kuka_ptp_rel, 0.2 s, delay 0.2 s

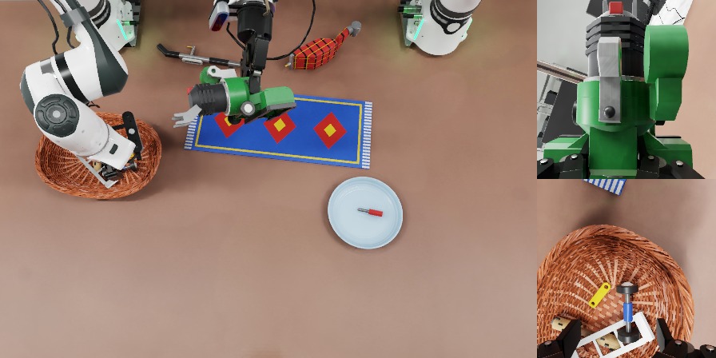R joints -9 13 27 -126 -10 124 -84, 467 -382 132, -19 -10 -98, 92 33 -21, 76. L joints -53 15 -23 -117 95 108 -61, 398 -28 334, 97 -4 -25, -25 -35 -90, 41. Camera 844 27 1039, -33 -2 -94, -2 100 -2

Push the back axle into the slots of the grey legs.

R: PTP_REL {A1 0.25, A2 0.16, A3 -0.19, A4 0.04, A5 -0.61, A6 -0.07, A7 0.50}
R: GRIP(75.9)
L: PTP_REL {A1 -0.06, A2 0.11, A3 0.05, A4 -0.03, A5 0.17, A6 -0.10, A7 -0.34}
L: GRIP(0.9)
